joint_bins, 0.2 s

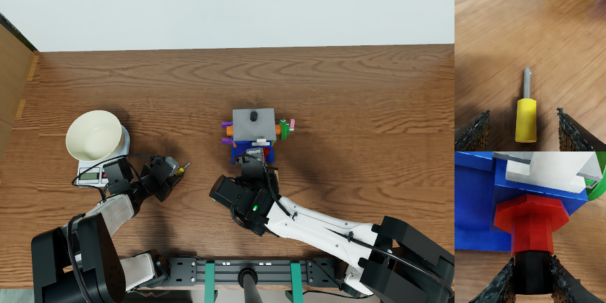R joints 61 96 51 -24 50 39, 276 -29 103, 77 -18 -61, 3 -94 33, 24. L joints 19 87 22 4 43 52, 279 227 31, 55 -52 -66, -68 -73 0, 40. Camera 68 33 799, 34 4 -94, 0 -100 -4

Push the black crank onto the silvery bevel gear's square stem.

128 127 127 129 127 128 0 128 128 128 128 128 128 112
